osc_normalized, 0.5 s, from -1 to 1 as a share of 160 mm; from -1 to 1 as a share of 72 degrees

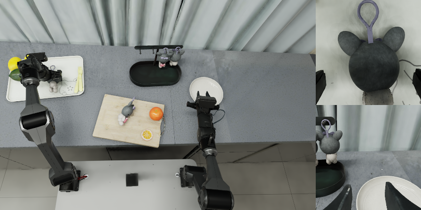R 333 -321 173, 98 -12 -18, -11 -99 7, 31. L 469 419 54, 35 3 -94, 9 -100 1, 95. Camera -122 -1 984, 43 -12 -89, -4 -99 12

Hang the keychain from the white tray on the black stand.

[-0.001, -0.003, 0.000, 0.001, 0.000, 0.000, 0.43, 0.042, 0.008, -0.068, -0.001, -0.002, 0.003, -0.69]
